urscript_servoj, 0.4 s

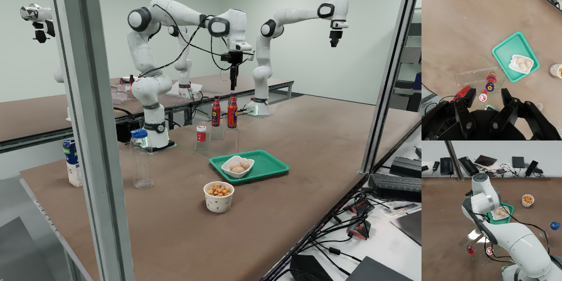R joints 12 -21 18 -125 9 104 -7, 365 252 362, -3 2 -100, 57 -82 -4, 64. Camera 1285 -834 614, -66 66 -36, 71 71 1
servoj([0.2116, -0.3655, 0.3219, -2.1881, 0.1491, 1.8090, -0.1160])
rq_move(2)

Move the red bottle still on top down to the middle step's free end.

servoj([0.2052, -0.3880, 0.3419, -2.2222, 0.1312, 1.8448, -0.0737])
rq_move(0)
